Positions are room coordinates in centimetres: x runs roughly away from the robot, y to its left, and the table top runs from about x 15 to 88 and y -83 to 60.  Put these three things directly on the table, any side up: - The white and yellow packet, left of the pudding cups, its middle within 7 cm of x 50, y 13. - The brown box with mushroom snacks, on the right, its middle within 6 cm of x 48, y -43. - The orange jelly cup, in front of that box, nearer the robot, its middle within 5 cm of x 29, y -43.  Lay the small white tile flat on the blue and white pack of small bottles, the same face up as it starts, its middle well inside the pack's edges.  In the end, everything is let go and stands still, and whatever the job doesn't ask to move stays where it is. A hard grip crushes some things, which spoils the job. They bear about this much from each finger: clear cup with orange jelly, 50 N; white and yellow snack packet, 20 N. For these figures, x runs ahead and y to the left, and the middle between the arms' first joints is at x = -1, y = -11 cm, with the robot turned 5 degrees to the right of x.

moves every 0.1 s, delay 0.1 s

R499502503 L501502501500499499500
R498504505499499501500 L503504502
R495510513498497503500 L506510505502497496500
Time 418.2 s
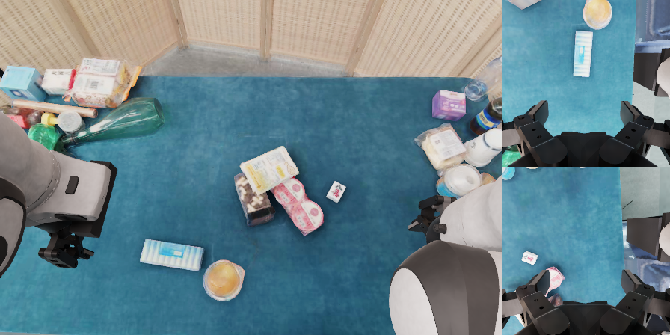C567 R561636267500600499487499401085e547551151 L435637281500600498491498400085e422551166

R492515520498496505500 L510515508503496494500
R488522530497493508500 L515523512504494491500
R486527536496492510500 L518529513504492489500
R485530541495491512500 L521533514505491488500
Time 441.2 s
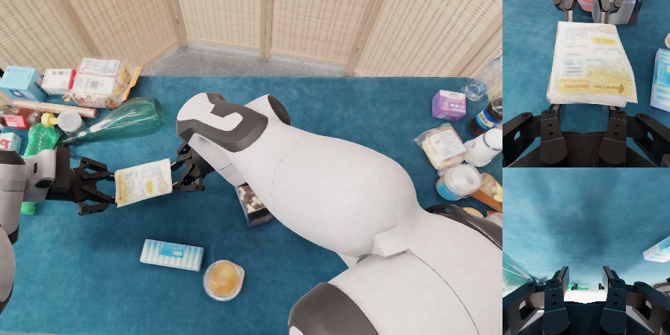C567 R448693324427567487517500401041e532576249 L418695318571569513520498402045e426561251

R495524506502498490500 L494519503502503501500
R498523506503498489500 L496519504502502500500
R500523506503499488500 L498519504503501501500
R501522506503499488500 L498519505503501501500
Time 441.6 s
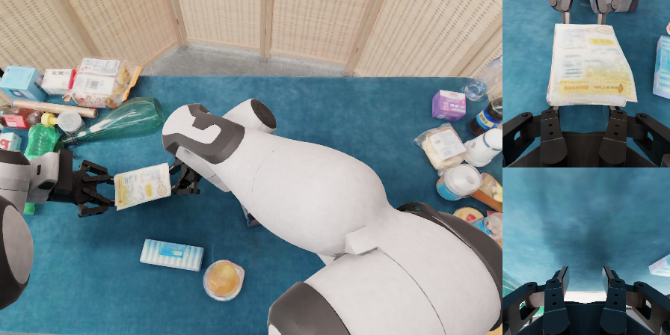C567 R447700324434574488517499401041e528580250 L417700317569571511518497402045e427564254

R503519507503499487500 L496518505503500502500
R505516507504499486500 L494516505504500502500
R508510508504499484500 L490512505504500502500
R511506509504499483500 L487509504504500503500
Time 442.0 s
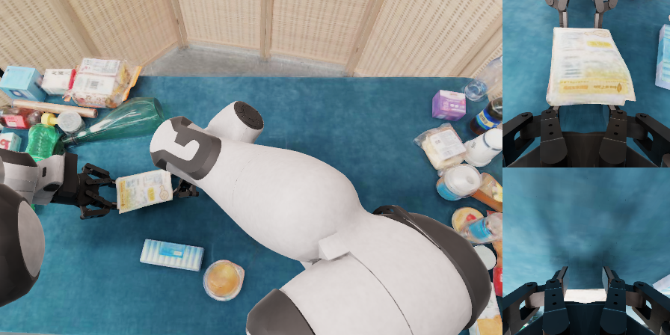C567 R448705325443582489517499401041e523581249 L415704316567574509517496402045e427566256

R512501509504499483500 L484506503503499503500
R512498508504499484500 L483504502503500503500
R512496506504499486500 L484503500503500503500
R510495504503499490500 L487503500503501502500
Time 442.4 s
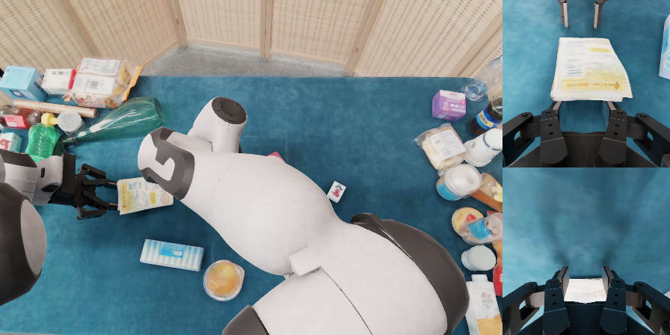C567 R450707326456590491517499401041e518581247 L412706317564576510518497402045e428566257

R510494503503499491500 L488502499502501502500
R511494504503499491500 L489502498502501502500
R512494504502499490500 L488502498502501502500
R510494503502499491500 L490501498
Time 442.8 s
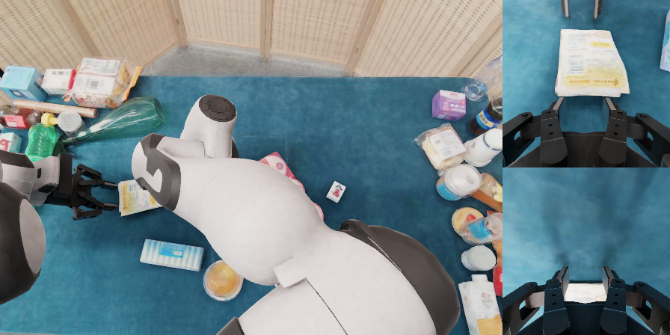C567 R452707327464593493517500401041e516581245 L409706317561578510519498402045e427566257

R509494501502499492500 L491501498
R507494500501499494500 L493501498
R507494500500499496500 L494501499
R507494500500498497500 L495501499
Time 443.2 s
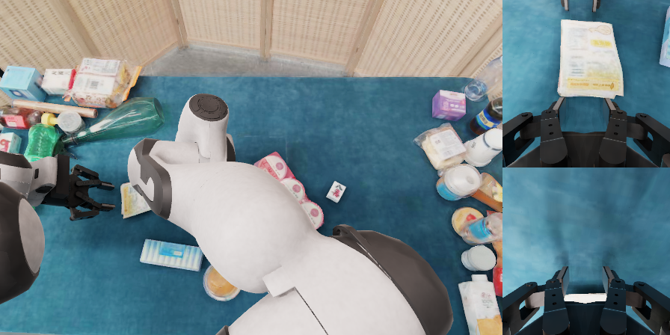C567 R453707328469595495517500401041e514581244 L408706316561579510519498402045e427566256

R507495500500498497500 L496501499
R506495499500498497500 L496501499
R506495499500498497500 L496501500
R504495498 L497501500
